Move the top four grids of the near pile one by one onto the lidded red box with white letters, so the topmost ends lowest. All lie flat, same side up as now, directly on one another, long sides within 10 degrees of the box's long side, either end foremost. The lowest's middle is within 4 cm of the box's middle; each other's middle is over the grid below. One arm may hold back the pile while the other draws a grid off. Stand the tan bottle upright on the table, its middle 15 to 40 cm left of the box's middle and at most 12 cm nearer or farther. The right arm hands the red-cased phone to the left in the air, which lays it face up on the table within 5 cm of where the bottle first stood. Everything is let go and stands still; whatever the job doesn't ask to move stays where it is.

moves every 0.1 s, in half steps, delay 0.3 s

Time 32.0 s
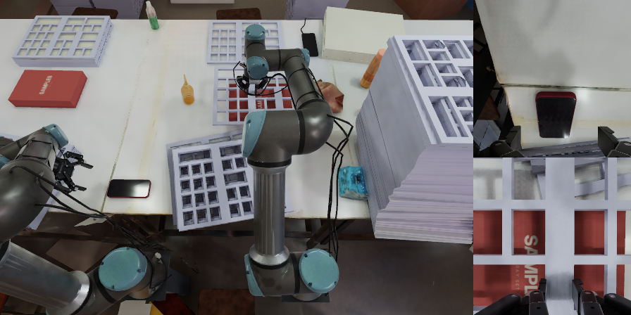C561 R518742466500600500400500498032 L363738356564577498501501600088

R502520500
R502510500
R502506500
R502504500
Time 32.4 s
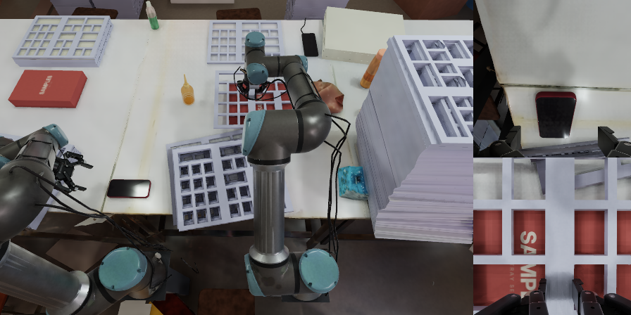C561 R519749467500600500400500498032 L363738356564577498501501600088

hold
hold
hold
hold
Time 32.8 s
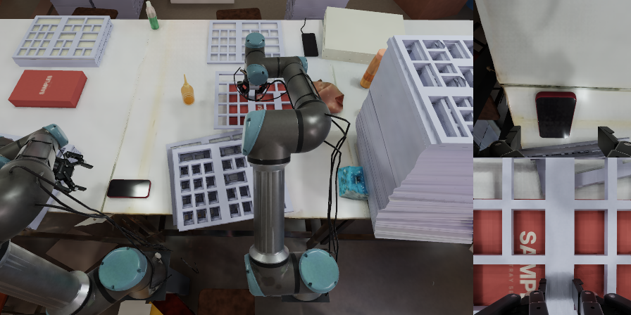C561 R519750467500600500400500498032 L363738356564577498501501600088

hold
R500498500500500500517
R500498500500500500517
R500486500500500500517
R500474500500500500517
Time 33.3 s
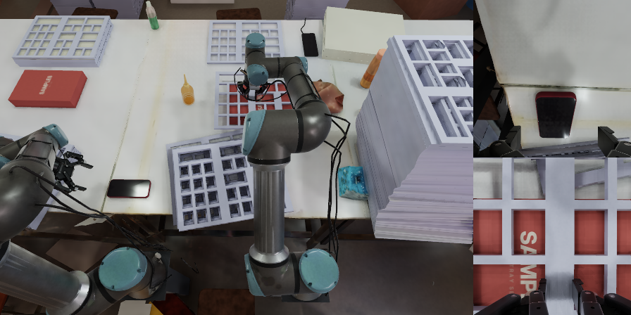C561 R519751467500600500400500498032 L363738356564577498501501600088

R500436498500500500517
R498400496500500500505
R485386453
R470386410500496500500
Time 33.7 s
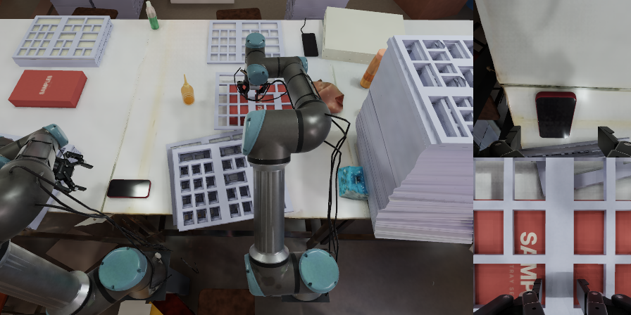C561 R519750467500600500400500498047 L363738356564577498501501600088

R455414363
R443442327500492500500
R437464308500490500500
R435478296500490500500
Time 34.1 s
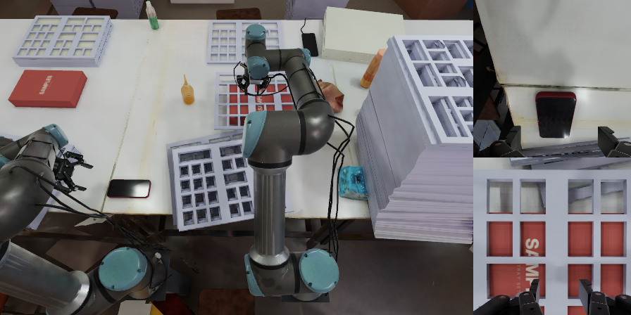C561 R518739463500600499400500498049 L363738356564577498501501600088

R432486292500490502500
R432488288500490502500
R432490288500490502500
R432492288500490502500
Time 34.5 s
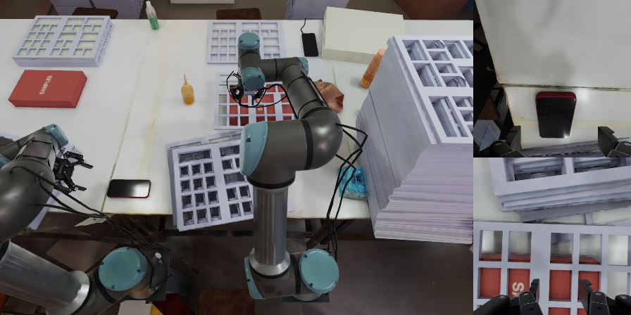C561 R511733441500600499400500494049 L363738356564577498501501600088

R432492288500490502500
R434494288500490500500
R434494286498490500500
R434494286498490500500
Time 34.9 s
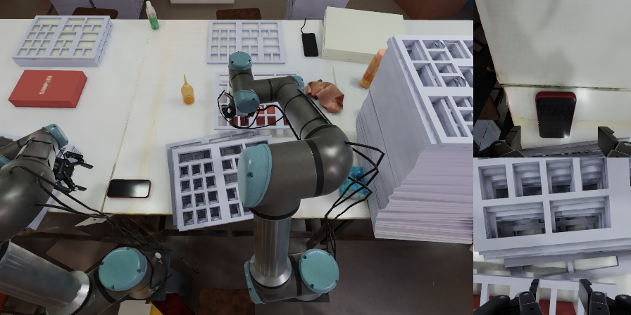C561 R503732416499600499400499490049 L363738356564577498501501600088

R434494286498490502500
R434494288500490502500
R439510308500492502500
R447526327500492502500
